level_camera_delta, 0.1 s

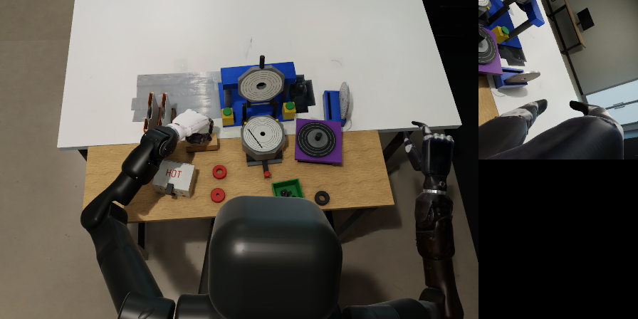R 448 923 487, -41 26 88, 32 -86 40, 25, tips -19 84 181, -20 129 191, -27 87 128, -44 92 126, -64 97 121. L -80 1105 554, 34 94 -5, 48 -12 87, 11, tips -2 108 162, -3 146 167, 13 111 115, 30 104 112, 46 110 111. Camera 1180, 1 92 40, 100 -1 0

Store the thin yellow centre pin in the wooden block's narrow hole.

R498500500500499500506t500500500i500500500 L499502498499500500489t500500500i500500500
